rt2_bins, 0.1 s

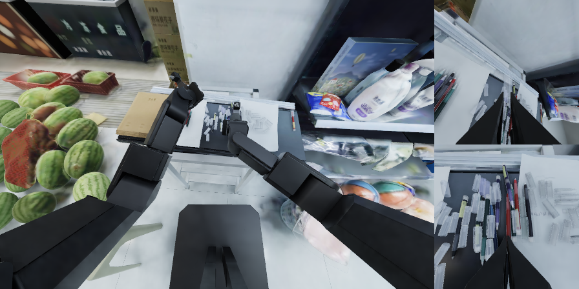R 601 -50 16, 63 -2 -78, -7 -100 -2, 1. L 699 100 125, 78 -37 -50, 11 -71 69, 11. Base. Camera 219 26 531, 48 0 -88, 1 -100 1

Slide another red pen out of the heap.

0 123 129 128 128 128 128 251 128 128 128 128 128 128 238 128 128 128
